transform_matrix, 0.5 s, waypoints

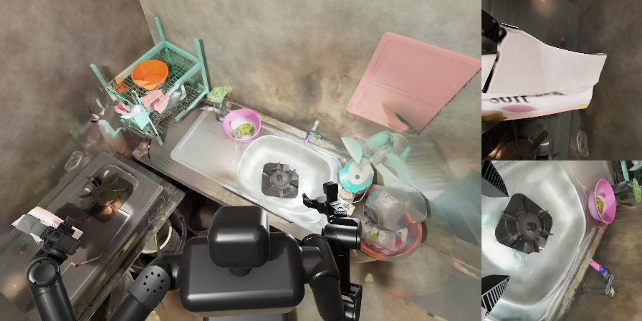R 359 -332 271, 76 22 -61, 26 -97 -2, 94. L 176 670 427, 33 57 -75, 87 -49 2, 79. Camera -116 -14 1444, 48 0 -88, -4 -100 -2
right matrix: 0.591 0.260 0.764 0.359 0.140 -0.965 0.220 -0.332 0.795 -0.023 -0.607 0.271; gripper: 0.094
left matrix: 0.355 0.873 0.334 0.176 0.662 -0.487 0.570 0.670 0.660 0.019 -0.751 0.427; gripper: 0.079

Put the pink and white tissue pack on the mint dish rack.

left matrix: 0.365 0.871 0.329 0.190 0.649 -0.491 0.580 0.653 0.667 0.002 -0.745 0.452; gripper: 0.039
